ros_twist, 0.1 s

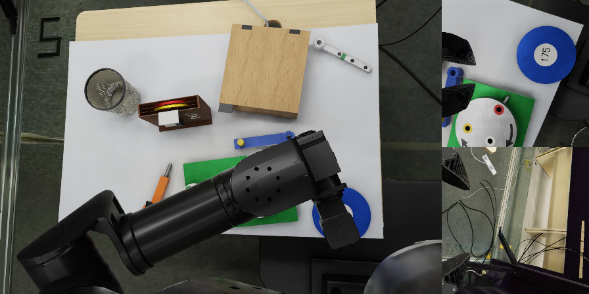R 486 -335 195, 79 22 -57, 27 -96 0, 92. L 181 170 100, 1 1 -100, -38 92 1, 27. Camera 147 216 865, 10 17 -98, 3 -99 -17

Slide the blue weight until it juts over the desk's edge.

right_twist: {linear: {x: 0.000, y: 0.000, z: 0.000}, angular: {x: 0.00, y: 0.00, z: 0.00}}
right_gripper: {position: 0.092}
left_twist: {linear: {x: -0.025, y: -0.075, z: -0.037}, angular: {x: -0.05, y: 0.04, z: -0.30}}
left_gripper: {position: 0.028}
